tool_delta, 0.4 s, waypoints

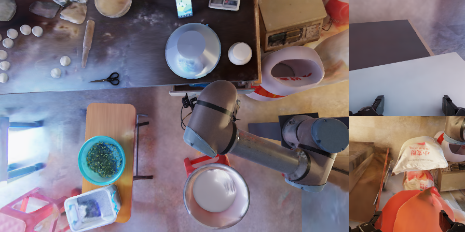R 1057 403 269, -5 88 47, -100 -1 -8, 87. L -22 1161 167, -20 69 70, -97 -26 -2, 88. Camera 1092, -11 99 4, 99 11 0

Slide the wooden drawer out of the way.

L482499517500499500500
